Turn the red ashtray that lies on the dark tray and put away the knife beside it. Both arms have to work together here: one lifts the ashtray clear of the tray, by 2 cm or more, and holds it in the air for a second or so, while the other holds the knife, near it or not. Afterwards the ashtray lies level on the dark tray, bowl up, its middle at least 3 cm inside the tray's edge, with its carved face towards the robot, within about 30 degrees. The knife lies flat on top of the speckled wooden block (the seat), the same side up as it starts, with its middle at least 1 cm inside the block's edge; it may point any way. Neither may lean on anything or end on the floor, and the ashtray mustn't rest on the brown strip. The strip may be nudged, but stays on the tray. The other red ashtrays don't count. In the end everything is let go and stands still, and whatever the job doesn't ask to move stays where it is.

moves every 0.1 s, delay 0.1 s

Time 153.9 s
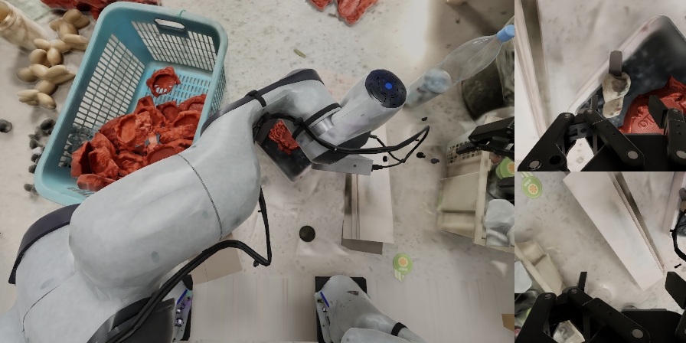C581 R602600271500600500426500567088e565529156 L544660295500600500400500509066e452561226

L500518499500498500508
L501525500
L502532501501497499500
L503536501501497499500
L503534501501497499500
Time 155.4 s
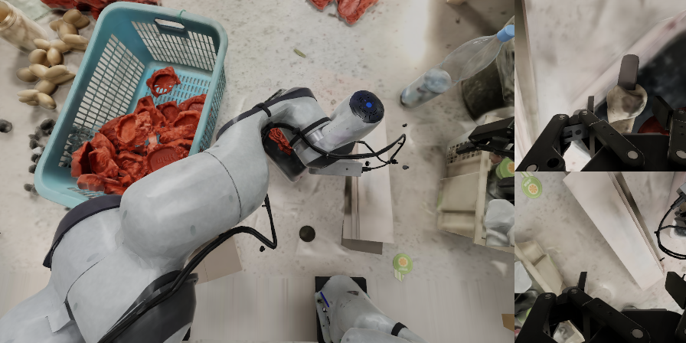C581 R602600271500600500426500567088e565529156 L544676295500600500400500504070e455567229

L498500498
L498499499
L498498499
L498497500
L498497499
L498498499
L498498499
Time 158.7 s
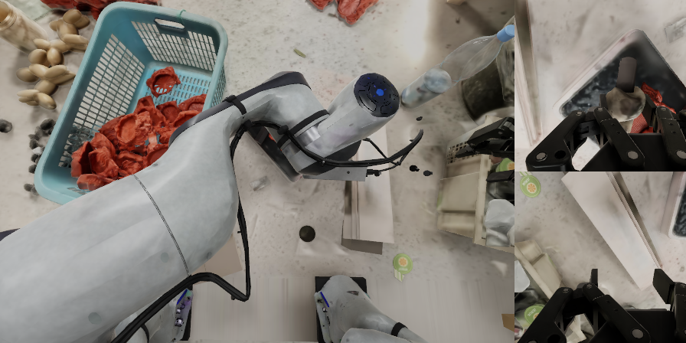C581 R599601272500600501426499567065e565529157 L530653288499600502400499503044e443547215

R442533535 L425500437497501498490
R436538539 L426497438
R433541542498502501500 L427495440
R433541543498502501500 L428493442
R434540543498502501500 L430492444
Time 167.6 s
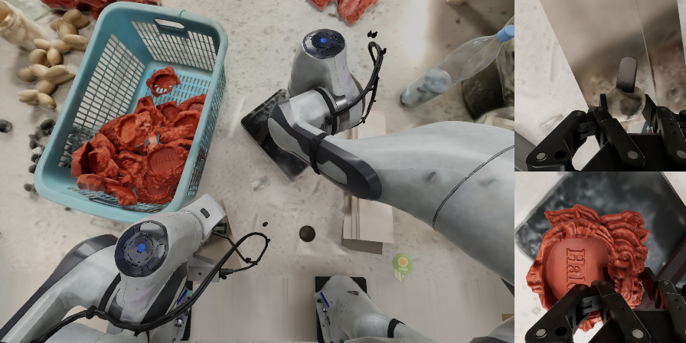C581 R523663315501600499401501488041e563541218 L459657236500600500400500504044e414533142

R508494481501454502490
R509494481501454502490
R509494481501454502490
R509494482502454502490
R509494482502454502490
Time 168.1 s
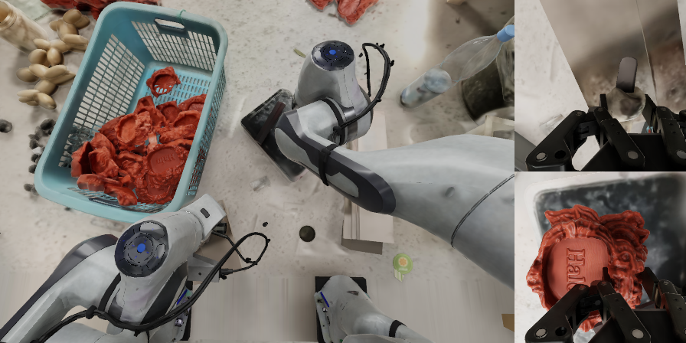C581 R527664309501600498425499434041e565539215 L459657236500600500400500504044e414533142

R509494482502454501490
R509494482502454501490
R507494484502459501490
R506493486502465501490
R504493490501476501490
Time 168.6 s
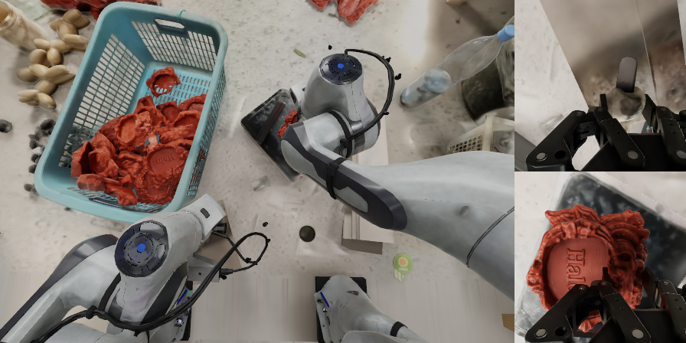C581 R530665303501600498472499404041e566537211 L459657236500600500400500504044e414533142

R502492493501483501490
R500492496502491501490
R499492497502495502490
R499492498502498502490
R499492498
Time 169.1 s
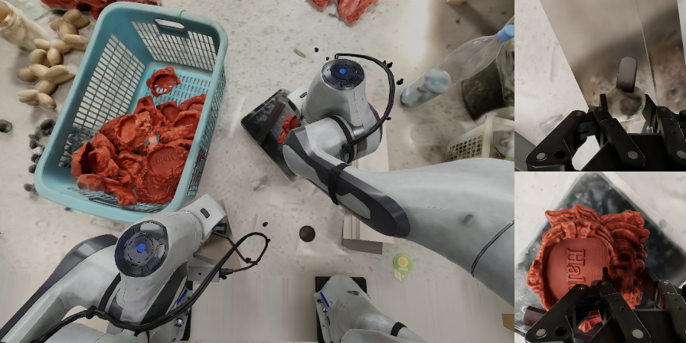C581 R531665302501600498486499401041e566536209 L459657236500600500400500504044e414533142

R499492499
R498491499
R498492498
R498494498
R498497498
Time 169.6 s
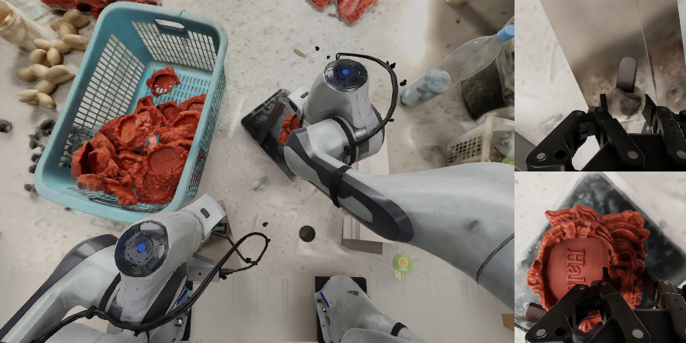C581 R531663302500600500486500401041e566535208 L459657236500600500400500504044e414533142

R498499499
hold
R499502501
R499502501
R499501501
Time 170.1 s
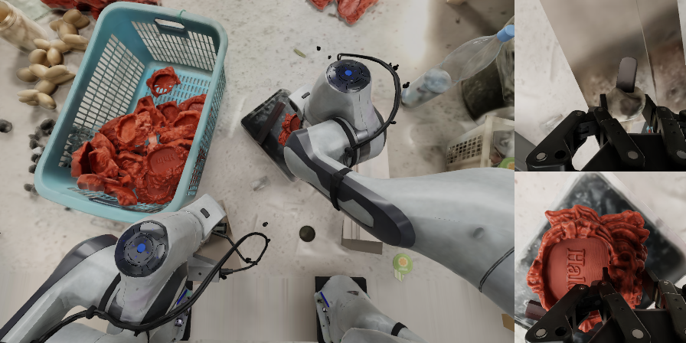C581 R531662301499600500486500401041e566535207 L459657236500600500400500504044e414533142

R499501501
R499501501
R499501501
R499501501
R499501501
R499501501
R499501501
R499501501
R499501501
R499501501
R499501501
R499505501 L500503500
R499510501 L500507500
R499518501 L500513500
R500525501 L500519500
R501528501 L501522500
R502528501 L502522500
R503521502 L503518500
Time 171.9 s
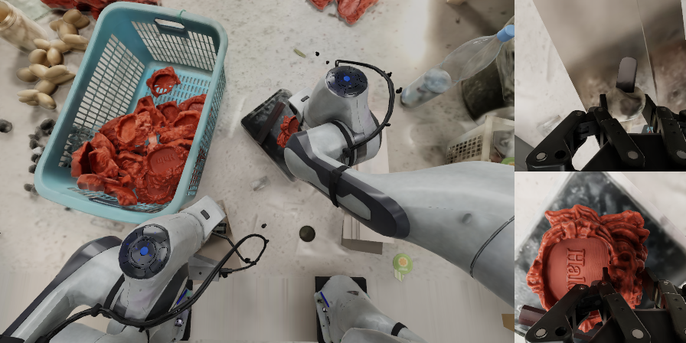C581 R530669301497600499486499401041e567536210 L458661236500600502400500504044e415532144

R503515502501499497490 L503514500
R502509502501500496490 L503509500
R502505502501500496490 L503506500
R502503502502500496490 L503505501
R502503502501500496490 L503504501
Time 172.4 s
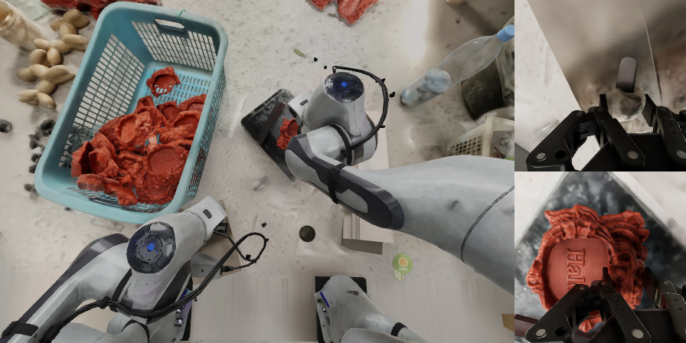C581 R530672301496600499487498401041e568538213 L458663236500600502400500505044e416531148

R503503503501500496490 L503504501
R503503503501500496490 L502504500
R502503502501501497490 L502503500
R501502502 L502501501
R500501502 L503500501
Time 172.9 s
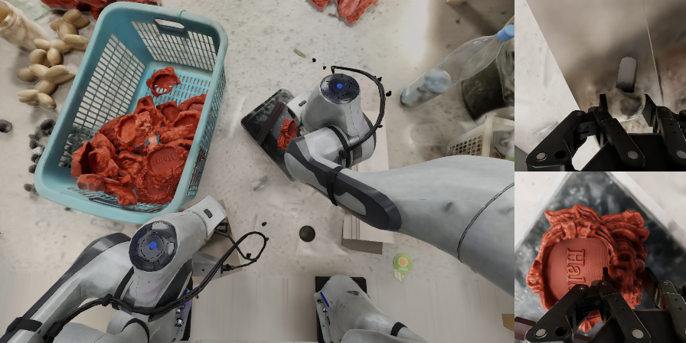C581 R531673301500600499486499401041e567538213 L458665236500600501400500504044e417530149

R500500502 L503498501
R500500502 L502498501
hold
hold
hold
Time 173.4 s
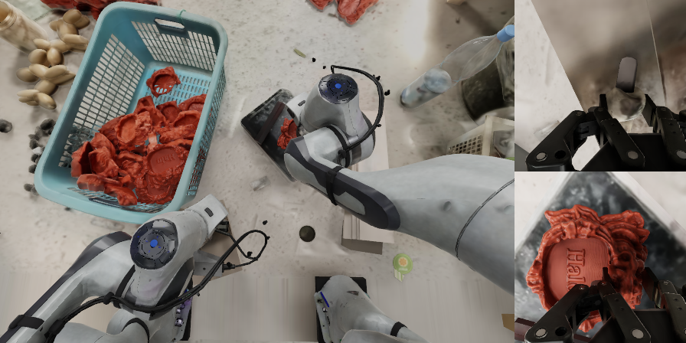C581 R531673302500600500486500401041e567538214 L459664236500600501400500504044e417530150

hold
R500500500500500500527 L499500499500500500527
R500500500500500500527 L499500499500500500527
R500499500500500500527 L499500499500500500527
R500500499500500500522 L499500499500500500521
R500500498500500500510 L499500499500500500509
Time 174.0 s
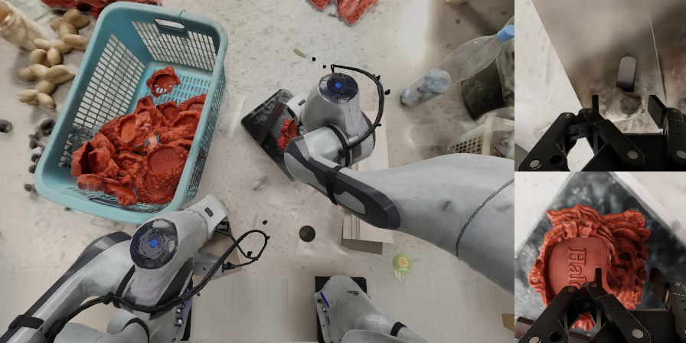C581 R531672302500600500486500401068e567538214 L459664236500600501400500504071e417530150

R500501498
R500501498
R500501498
R500501498
R500501498
R500501498
R500501498
R500493498 L499493499
R500486499 L499485499
R500471499 L499471500
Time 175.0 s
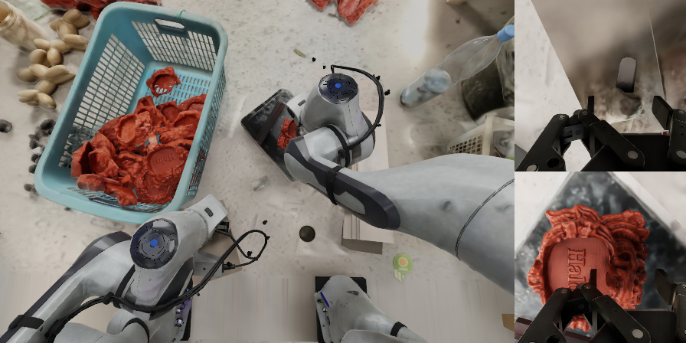C581 R530672302500600500486500401068e567537212 L458664236500600499400500504070e416531147

R501457499 L500457502
R502441498 L500443503
R502430496 L498435503
R503432494 L497439502
R503439493 L495445502503502501500
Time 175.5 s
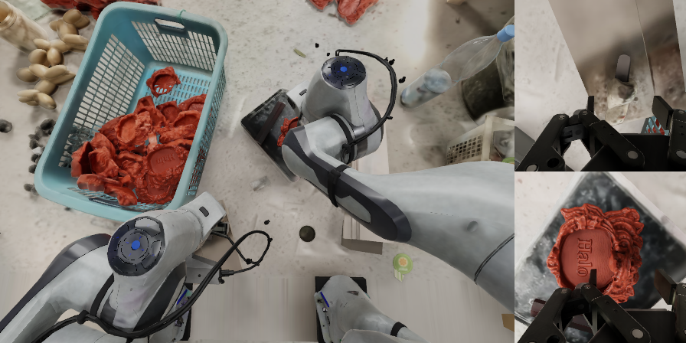C581 R530655304501600501485501401068e565534206 L460646235502600498400502502070e413535138

R502455492 L493460503503502502500
R501468493498498502500 L492472504502502502500
R500480493498498503500 L491483505502502503500
R500487494497498503500 L491490506501502503500
R500490494497498503500 L490493506501502503500
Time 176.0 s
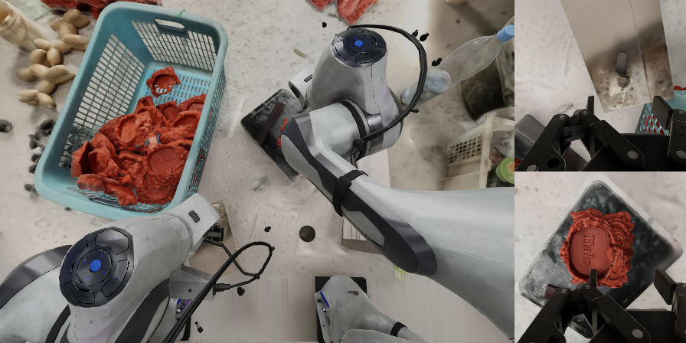C581 R531648303503600502485502401068e564532199 L461638235503600499400503502070e410538131

R500490495498499503500 L490494506501502503500
R499490495498499503500 L490495506502502503500
R499490495498499503500 L491495506502502503500
R499490496498499503500 L493495505501502503500
R500492497 L495496503
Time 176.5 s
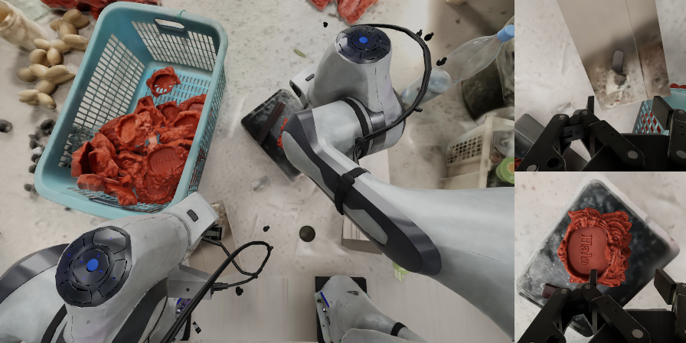C581 R531646302500600500485500401068e564532199 L459637236501600500400501503070e410538131

R500495498 L498498502
R500499498
hold
R500502499
R500502499
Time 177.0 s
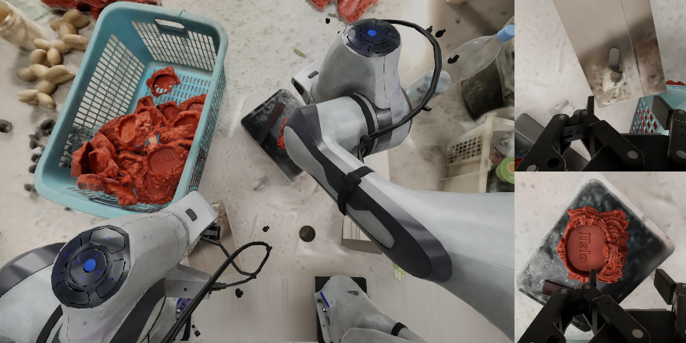C581 R531645301499600499486499401068e564531198 L458637236500600500400500504070e410538131

R500502499
R500502499
R500502500
hold
hold
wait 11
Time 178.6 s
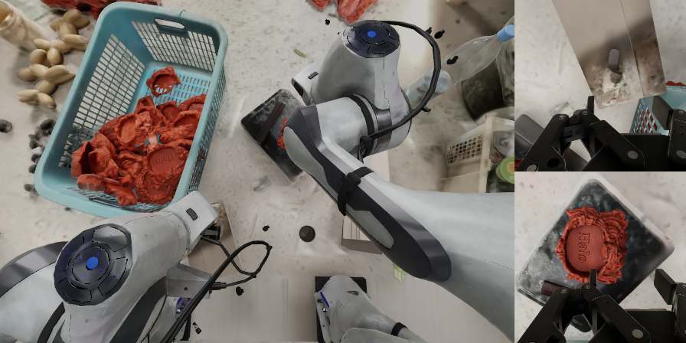C581 R531645302499600499486499401068e564531198 L458637236500600500400500504070e410538132

done
